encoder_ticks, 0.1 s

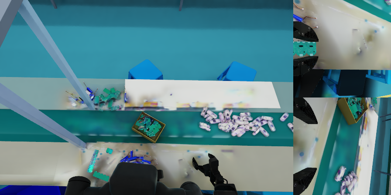R joints 55 -35 -21 -108 -29 4 18, 252 -424 146, 74 19 -65, 25 -97 0, 105. L joints 10 15 -65 -116 -42 61 -40, 117 -119 98, 5 -50 -86, -99 -11 0, 38. Camera 58 -38 1457, 44 0 -90, 1 -100 1
2674,1655,1813,823,1714,2095,2257,105,2162,2218,1306,729,1571,2739,1589,38

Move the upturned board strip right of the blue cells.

2674,1655,1813,823,1714,2095,2257,105,2154,2106,1273,881,1579,2709,1657,25
